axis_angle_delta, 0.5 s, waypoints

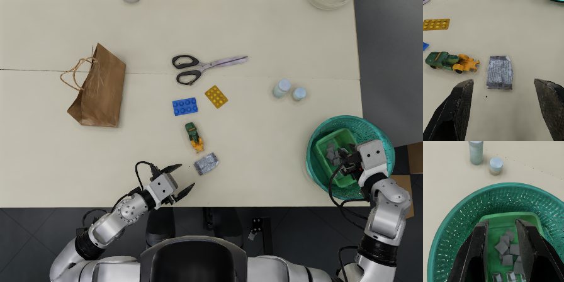R 262 -369 171, 72 17 -67, 35 -93 14, 22. L 199 26 84, 51 -74 -43, -82 -57 1, 54. Camera 163 4 855, 17 -6 -98, 0 -100 6

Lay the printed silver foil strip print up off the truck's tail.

done
